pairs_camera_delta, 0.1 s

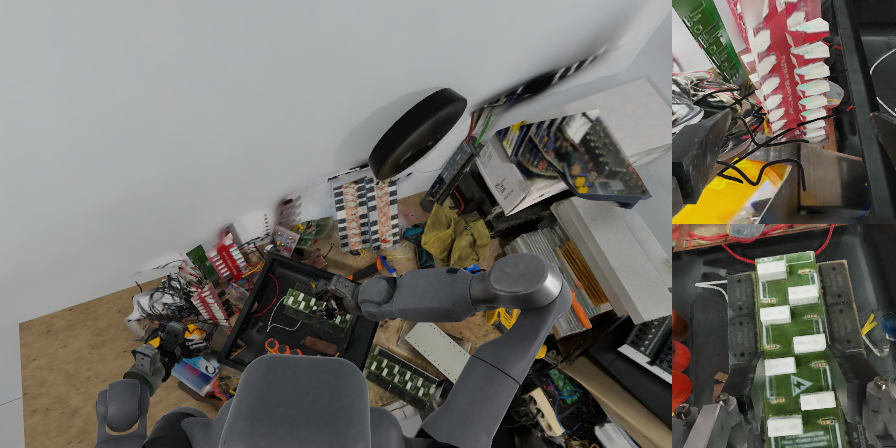R -61 233 1269, -54 21 81, 37 -81 46, 43. L -361 259 1174, 26 -38 89, 93 33 -13, 88. Camera 1351, 2 -48 -88

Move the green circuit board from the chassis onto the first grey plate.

R: position x=+19 y=-18 z=-29 rotation rx=+0.9 ry=+0.3 rz=+1.6 grip=-43
